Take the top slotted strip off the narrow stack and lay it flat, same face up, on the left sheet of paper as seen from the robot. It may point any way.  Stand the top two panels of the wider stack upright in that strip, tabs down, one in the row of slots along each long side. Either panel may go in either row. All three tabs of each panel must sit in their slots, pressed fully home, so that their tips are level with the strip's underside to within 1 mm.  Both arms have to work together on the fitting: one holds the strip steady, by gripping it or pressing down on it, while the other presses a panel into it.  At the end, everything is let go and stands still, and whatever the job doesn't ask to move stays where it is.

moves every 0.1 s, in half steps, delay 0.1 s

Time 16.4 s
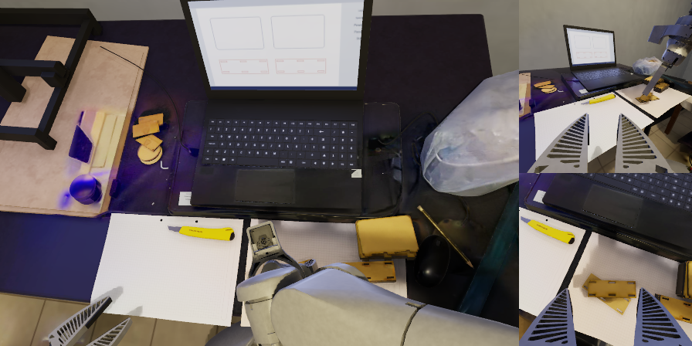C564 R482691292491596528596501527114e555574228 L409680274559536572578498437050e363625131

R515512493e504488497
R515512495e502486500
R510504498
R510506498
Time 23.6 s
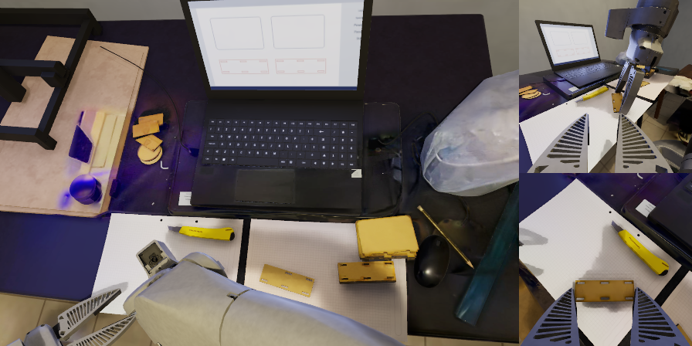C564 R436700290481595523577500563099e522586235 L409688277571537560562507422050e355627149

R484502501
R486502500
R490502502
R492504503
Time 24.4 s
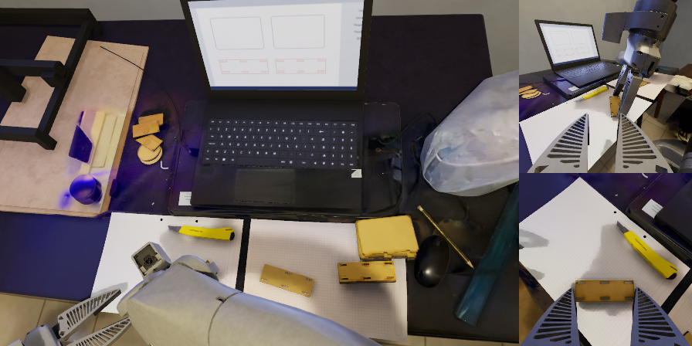C564 R434701290481595523578500563099e520587235 L409688277571537560562507422050e354626149

R496498499
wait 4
R496498499498498502517
R496496501498498502517
R498494498498500500512
R500490502
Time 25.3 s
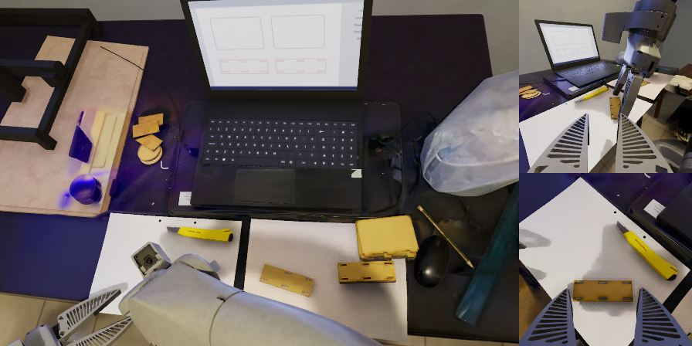C564 R434701290481595523577501564114e520587235 L409688277571537560562507422050e354626149

R498470502
R496450503
R513436508500502500500
R534432513500506500500
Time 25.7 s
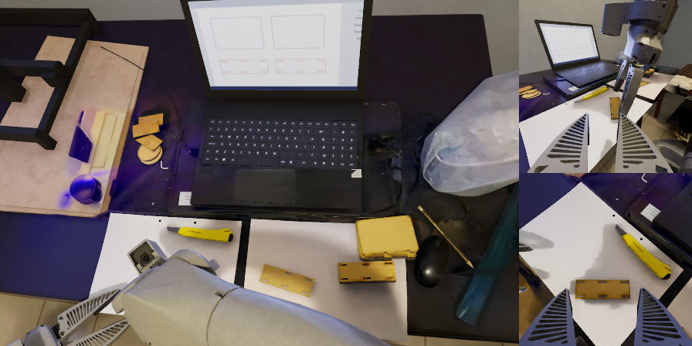C564 R436694290481596522578501563114e523584235 L409688277571537560562507422050e354626149

R529452514e533482501
R539470516500508500500e534496498
R559486515498510498500
R572486517496512499500
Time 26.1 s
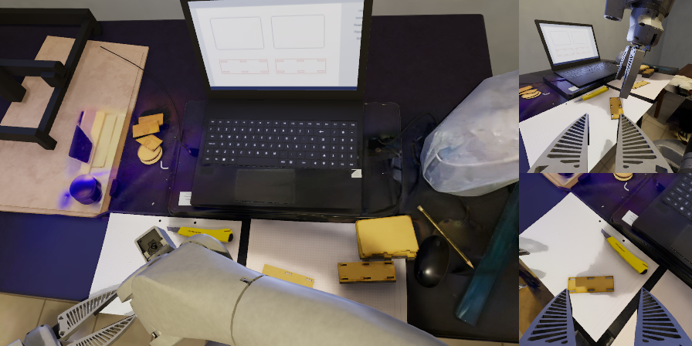C564 R444690292483596523581500559114e529581235 L409688277571537560562507422050e354626149

R543486513498508500500
R545488515500510500500 L505504503
R559488515498512500500 L509506507
R575486522498514498500 L512504510
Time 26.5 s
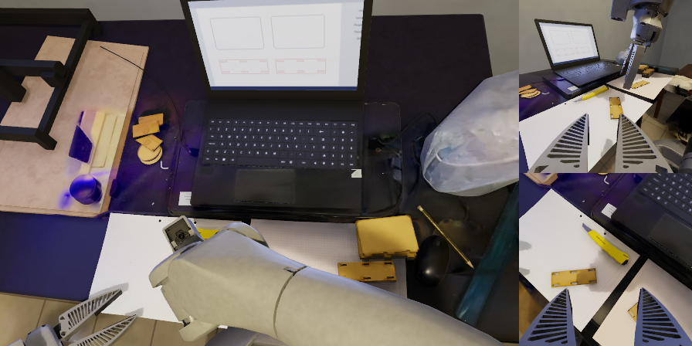C564 R455688295485596522585501553114e536580234 L410689278571537560562507422050e354627150

R549488516498508498500e529502493 L508502509
R549488512498508500500e529506491 L514506512
R559488517498512500500 L523512517
R574488520498514498500 L526512522
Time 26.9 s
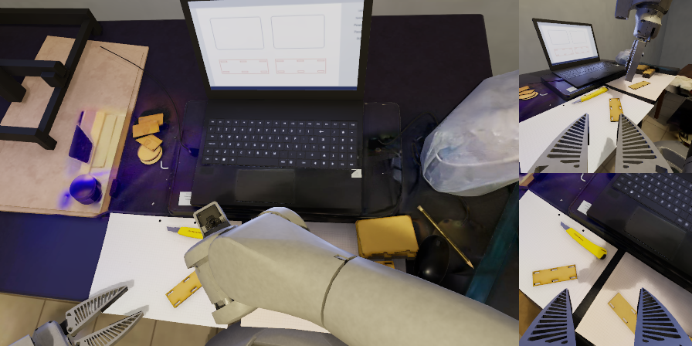C564 R467687299487597522588501547114e542579233 L413690280571536560562507422050e355628151

R547488513498508498500 L515508516
R551488514498508498500 L515506516
R561488516498512500500 L519510519
R575486522498514500500e536502486 L524512522
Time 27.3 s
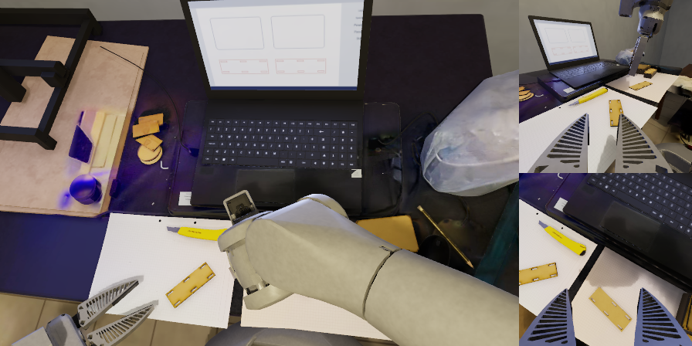C564 R480686302489597521592501540114e548579231 L418692283571536560562507422050e356630154

R549488514498510500500e523506490 L515508516
R549488514498510500500 L508504511
R559490517498510500500 L508506509
R571486523498512500500 L510508511
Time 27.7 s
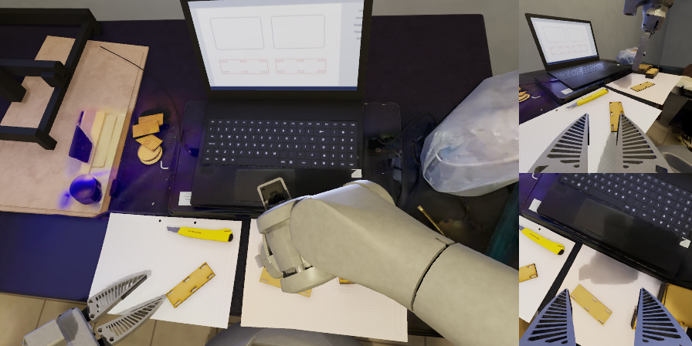C564 R490685304491597520594502535114e552579229 L420693285571536560562507422050e357631156

R548486519500508498500 L507506507
R552486518500510498500 L503502504
R564486518498512498500
R576486520498514498500
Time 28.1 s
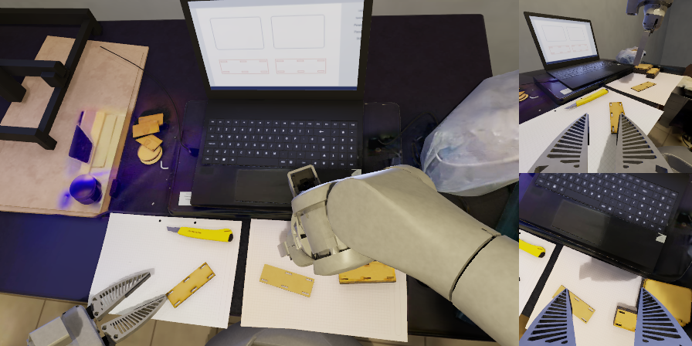C564 R503684308494598520596500527114e555579227 L420693286571536560562507422050e357632157

R547488515498508500500e511508494
R547488515498508500500e509510494
R559490515498512500500
R572490519498514500500
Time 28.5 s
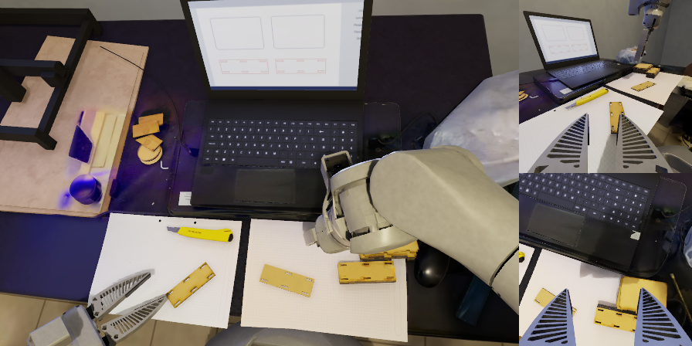C564 R513683310496598519598500521114e557579226 L420693286571537560562507422050e357632157

R545490515498508500500
R538496512496508501500
R536502510496508501500
R538508510496508499500
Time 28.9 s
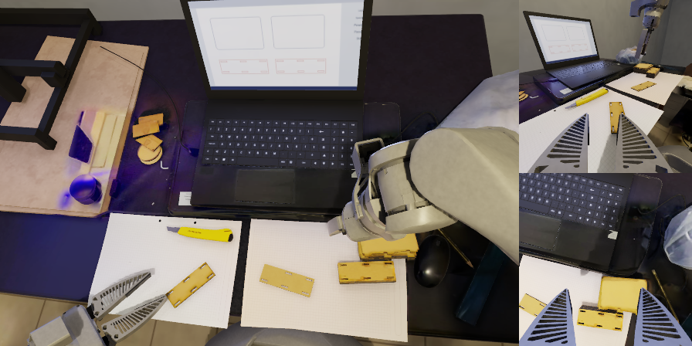C564 R523682313496598517599501514114e557580226 L421693286571537560562507422050e357632157

R529508505496508499500
R523506502496506501500
R514504500
R512506500498502500500
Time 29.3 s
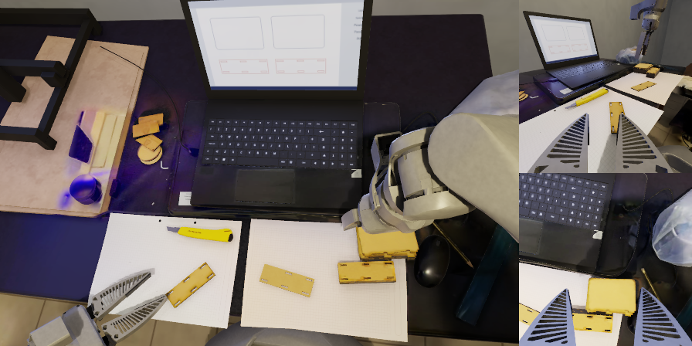C564 R528684314497599515599501510114e555581227 L421693286571537560562507422050e357632157

R508508501498504498500
R508508501
R506506499496502501500
R506506499
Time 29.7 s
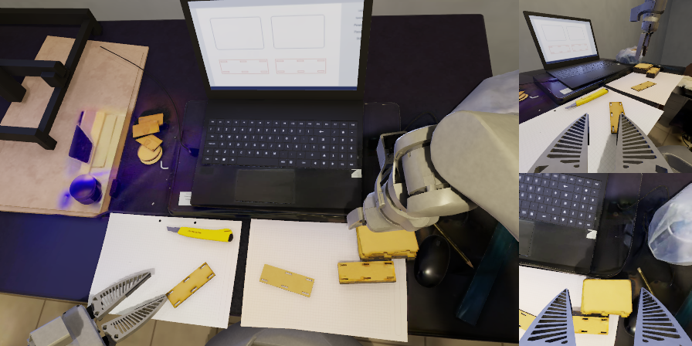C564 R530685315498599514600501508114e554582228 L421693286571537560562507422050e357632157

R508506499498502500500
R504506497
Re494492503
Re495490505
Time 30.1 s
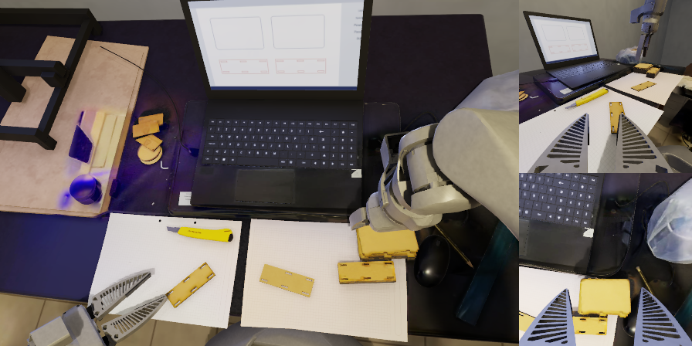C564 R532688313499599512600500508114e553582228 L421693286571537560562507422050e357632157

R493488509
R491488510
R493492505
R495492505
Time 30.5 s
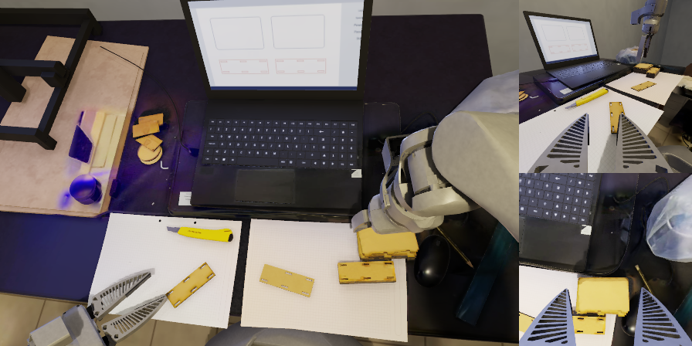C564 R532687314499599513600500508114e553582228 L421693286571537560562507422050e357632157

R495492505
R495492505
R495492505
R495492505
R497494505
R498496502
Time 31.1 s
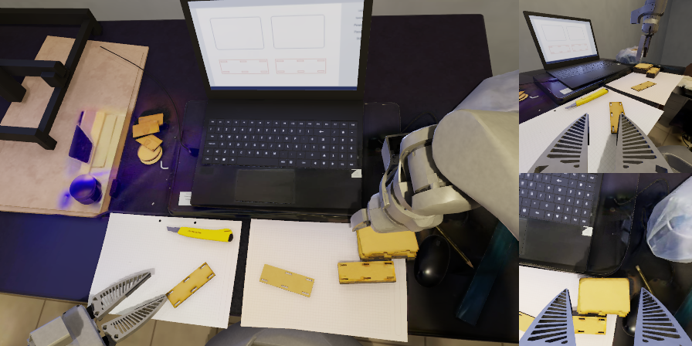C564 R532687314498599513600501508114e552582229 L421693286571537560562507422050e357632157

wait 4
R499510504 L503508504
R497522509 L505514505
R501532506 L507518507500502500500
R500534502 L507516507
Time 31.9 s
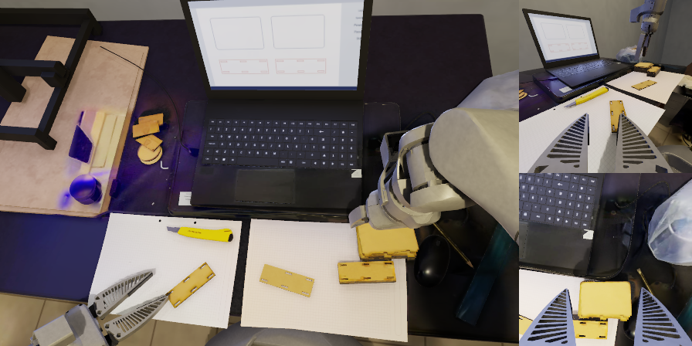C564 R531689316498599514600501507114e550583229 L421696287571537560562507422050e358633159

R500530502 L505514505
R500522500 L504508501
R502518498 L504508499
R504518497 L504510497
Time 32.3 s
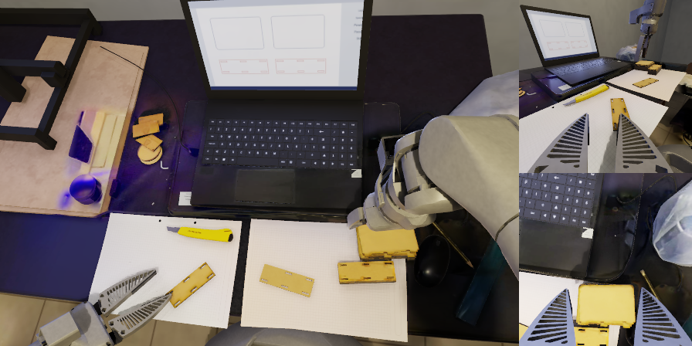C564 R531692317498599513600501507114e548586230 L422698288571537560562507422050e359634160

R504518497 L502510498
R504516497e488502504 L502506498
R504516499e488502504 L502508498
R499510504 L502510498
